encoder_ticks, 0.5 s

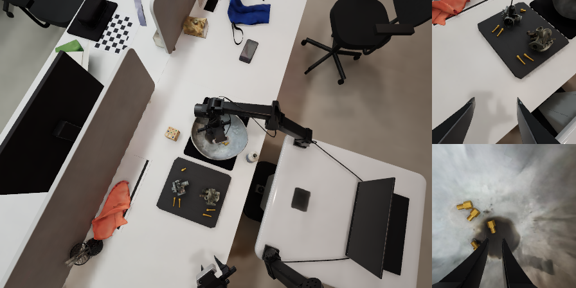R joints 10 143 138 -86 -20 -119, 459 -161 58, -10 34 -94, 79 60 13, 21. L joints 37 77 65 -61 40 67, 286 377 168, 54 -39 -74, -58 -81 0, 59. Camera 378 61 967, 6 -19 -98, -94 -34 1
2157,3672,3617,1072,1818,695,21,2463,2919,2790,1350,2505,2805,59

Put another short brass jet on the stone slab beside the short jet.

2159,3675,3610,1067,1820,697,22,2463,2919,2790,1350,2505,2805,60
